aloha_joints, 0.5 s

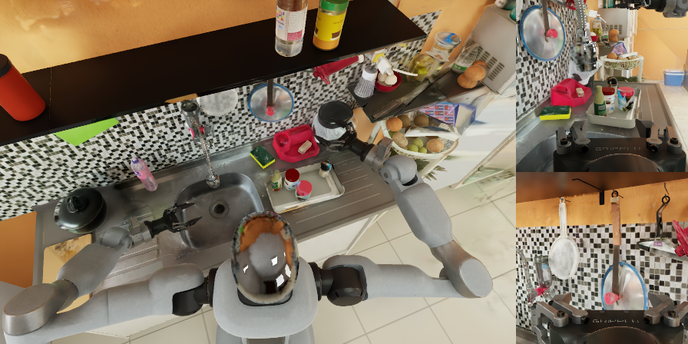R joints -77 4 55 113 90 -17 -25, 518 -241 433, 71 70 -4, 70 -71 -1, 100. L joints 31 28 46 -120 -81 -32 48, 320 242 209, 46 -86 -21, -88 -47 0, 66. Camera -177 11 1243, 54 -1 -84, -5 -100 -2
[0.546, 0.484, 0.796, -2.096, -1.414, -0.565, 0.838, 0.65, -1.344, 0.064, 0.953, 1.966, 1.573, -0.299, -0.433, 0.99]

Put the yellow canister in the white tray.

[0.546, 0.484, 0.796, -2.096, -1.414, -0.565, 0.838, 0.65, -1.246, -0.186, 1.077, 1.816, 1.844, -0.454, -0.376, 1.00]
